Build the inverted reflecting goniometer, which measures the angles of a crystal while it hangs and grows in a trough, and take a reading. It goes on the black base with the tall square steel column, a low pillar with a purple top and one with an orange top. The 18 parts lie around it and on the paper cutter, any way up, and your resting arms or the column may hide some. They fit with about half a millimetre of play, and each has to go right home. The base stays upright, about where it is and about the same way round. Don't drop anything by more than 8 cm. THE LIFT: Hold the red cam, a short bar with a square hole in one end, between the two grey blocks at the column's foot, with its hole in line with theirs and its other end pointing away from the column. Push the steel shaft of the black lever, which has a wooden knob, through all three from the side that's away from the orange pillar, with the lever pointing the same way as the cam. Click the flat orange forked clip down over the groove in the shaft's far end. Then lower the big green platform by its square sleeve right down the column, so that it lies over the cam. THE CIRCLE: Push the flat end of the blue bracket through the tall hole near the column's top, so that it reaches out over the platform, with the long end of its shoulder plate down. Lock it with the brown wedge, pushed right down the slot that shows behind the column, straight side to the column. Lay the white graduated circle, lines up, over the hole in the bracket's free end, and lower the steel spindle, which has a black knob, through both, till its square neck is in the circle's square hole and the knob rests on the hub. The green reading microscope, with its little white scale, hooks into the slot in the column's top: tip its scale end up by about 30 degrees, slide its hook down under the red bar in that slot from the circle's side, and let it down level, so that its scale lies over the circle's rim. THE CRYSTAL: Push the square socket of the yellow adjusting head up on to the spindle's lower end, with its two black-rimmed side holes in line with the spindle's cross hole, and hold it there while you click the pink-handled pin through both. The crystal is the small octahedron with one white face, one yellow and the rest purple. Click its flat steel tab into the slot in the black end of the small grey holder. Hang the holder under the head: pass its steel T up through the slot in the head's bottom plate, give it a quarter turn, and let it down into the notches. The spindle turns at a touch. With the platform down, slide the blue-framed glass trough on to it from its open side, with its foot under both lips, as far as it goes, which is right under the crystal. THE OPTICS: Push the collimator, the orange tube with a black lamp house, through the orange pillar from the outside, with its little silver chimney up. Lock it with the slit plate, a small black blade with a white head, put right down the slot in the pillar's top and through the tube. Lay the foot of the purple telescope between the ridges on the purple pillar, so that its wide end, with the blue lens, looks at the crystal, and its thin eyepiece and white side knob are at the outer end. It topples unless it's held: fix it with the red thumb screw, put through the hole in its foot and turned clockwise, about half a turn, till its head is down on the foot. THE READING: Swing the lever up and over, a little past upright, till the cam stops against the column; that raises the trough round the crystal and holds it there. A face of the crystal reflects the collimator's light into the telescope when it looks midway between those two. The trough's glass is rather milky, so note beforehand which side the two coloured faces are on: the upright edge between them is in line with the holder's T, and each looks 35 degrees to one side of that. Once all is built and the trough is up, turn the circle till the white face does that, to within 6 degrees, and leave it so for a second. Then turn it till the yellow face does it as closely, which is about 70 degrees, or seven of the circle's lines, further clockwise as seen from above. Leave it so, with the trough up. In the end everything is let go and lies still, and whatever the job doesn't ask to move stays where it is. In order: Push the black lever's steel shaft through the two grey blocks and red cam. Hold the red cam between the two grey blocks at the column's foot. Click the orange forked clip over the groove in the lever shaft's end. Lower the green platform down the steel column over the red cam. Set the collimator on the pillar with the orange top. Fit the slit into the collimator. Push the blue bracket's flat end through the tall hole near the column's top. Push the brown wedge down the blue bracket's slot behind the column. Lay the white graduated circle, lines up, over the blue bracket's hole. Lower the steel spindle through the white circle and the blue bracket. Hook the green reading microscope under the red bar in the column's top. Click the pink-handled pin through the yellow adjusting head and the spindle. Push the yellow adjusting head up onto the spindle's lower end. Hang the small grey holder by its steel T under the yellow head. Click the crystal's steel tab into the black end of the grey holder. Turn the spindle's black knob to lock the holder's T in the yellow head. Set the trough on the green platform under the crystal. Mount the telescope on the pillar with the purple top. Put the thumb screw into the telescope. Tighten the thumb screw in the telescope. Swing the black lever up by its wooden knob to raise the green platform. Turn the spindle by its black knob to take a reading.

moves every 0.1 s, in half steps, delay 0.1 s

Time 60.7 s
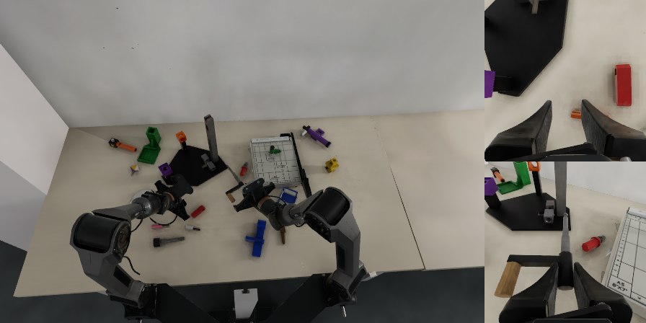C559 R506745368452551571584502555017 L447748359510589545565528430033

L507486504518496483500
L515490495508502479500
L524492487502506473500
L534498467493508470500
L540502454488508469500
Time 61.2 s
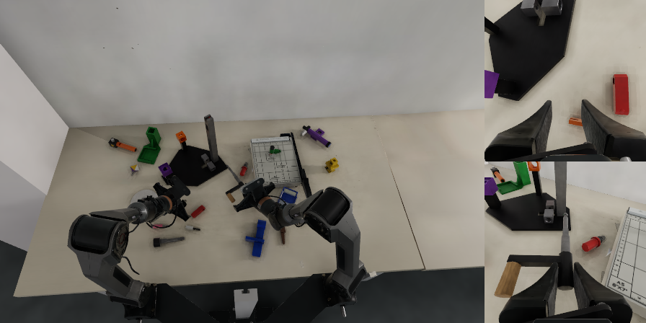C559 R506745368452551571584502555017 L449748358520584550568524431033

L534502455488506474500
L524502461488504481500
L515500467489502487500
L510500471490502489500
L507500476492502490500
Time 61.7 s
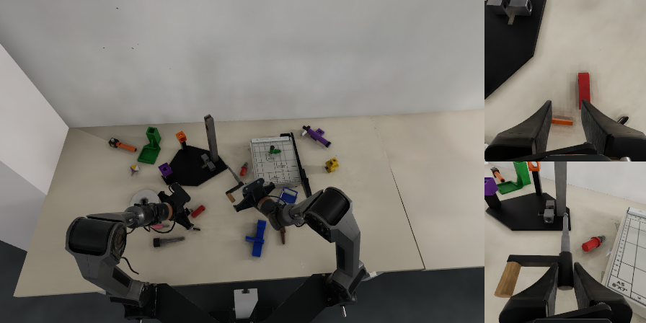C559 R506745368452551571584502555017 L456750349535585540567507426033

L505498480494502491500
L506498483494500494500
L506498483494500494500
L505498484494500494500
L504498486494500494500
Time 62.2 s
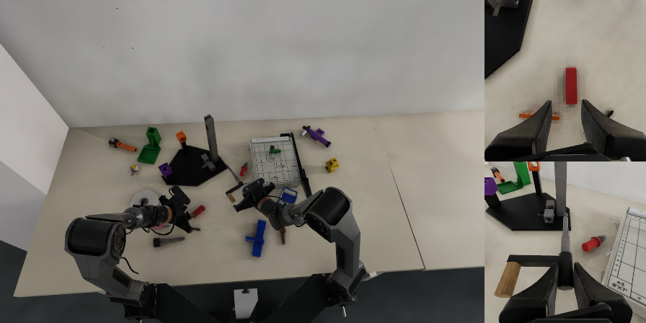C559 R506745368452551571584502555017 L457751345539586534567500425033

L502496489
L499496495
L497496498
L497494501
L497494501
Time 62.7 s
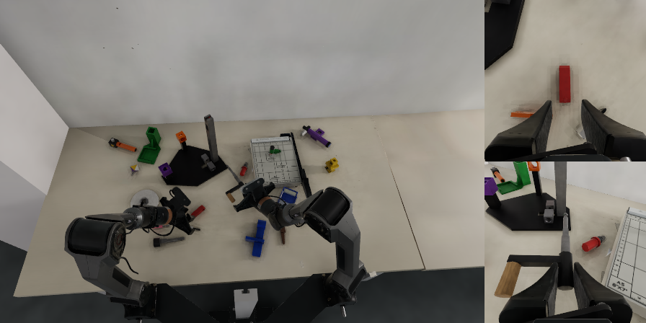C559 R506745368452551571584502555017 L458751344540586532566497425033

L498494499
L497494501
L497494501
L497494501
L497494501
L497494501
L497494501
L497494501
L505506508
L511516513
L513522517
L510516515
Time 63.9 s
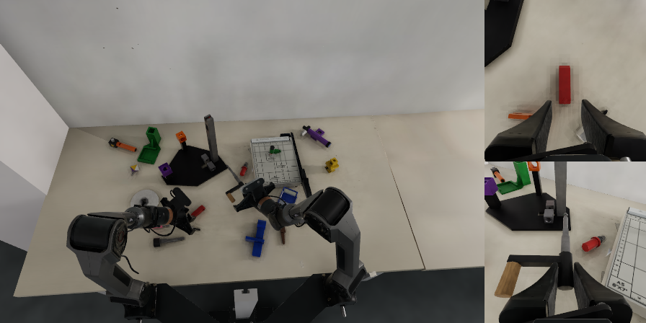C559 R506745368452551571584502555017 L459753344540586532567497426033

L507512516505498499500
L507512516
L508512514
L509512512
L511510513
